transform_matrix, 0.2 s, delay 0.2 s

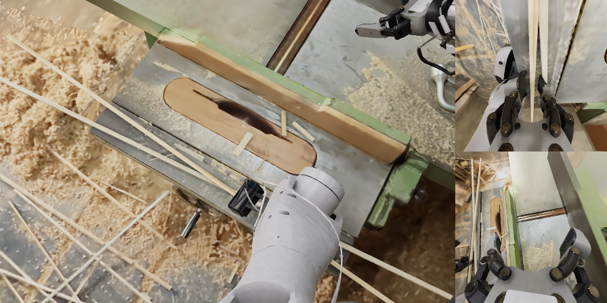R 563 -340 270, 80 24 -55, 26 -96 -3, 121. L 347 -23 15, 2 0 -100, 35 -94 1, 21. Camera 276 172 947, 29 -19 -94, -56 -83 0
right matrix: 0.535 0.264 0.803 0.563 0.121 -0.964 0.236 -0.340 0.836 -0.029 -0.548 0.270; gripper: 0.121
left matrix: 0.935 0.353 0.024 0.347 0.353 -0.936 0.001 -0.023 0.023 0.008 -1.000 0.015; gripper: 0.021

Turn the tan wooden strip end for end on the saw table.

left matrix: 0.935 0.353 0.026 0.347 0.354 -0.935 0.002 -0.023 0.025 0.008 -1.000 0.013
